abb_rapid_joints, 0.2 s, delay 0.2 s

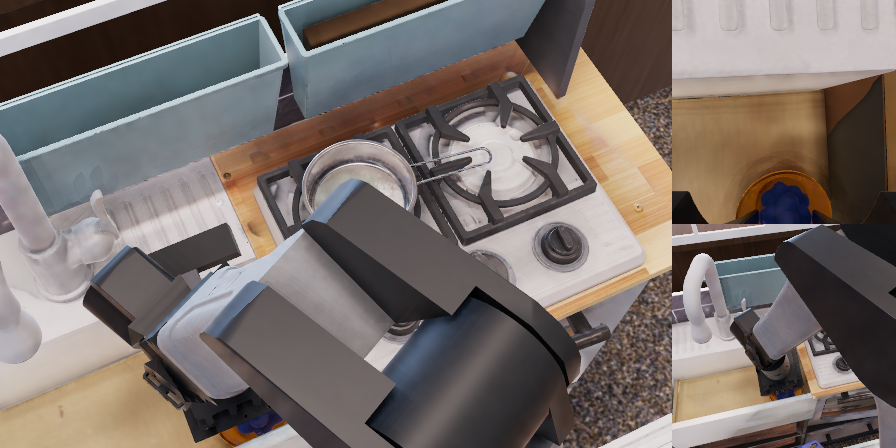R joints 24 112 49 -16 16 27, 277 95 -73, 27 -17 -95, -11 -98 15, 46. Camera 35 139 725, 42 -21 -88, -45 -89 0
MoveAbsJ [24.0,112.0,49.1,-16.0,15.5,27.4], vmax, fine, tool0;
g_MoveTo 45.9;

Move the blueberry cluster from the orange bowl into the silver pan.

MoveAbsJ [24.0,112.2,49.4,-16.4,15.6,27.4], vmax, fine, tool0;
g_MoveTo 34.2;
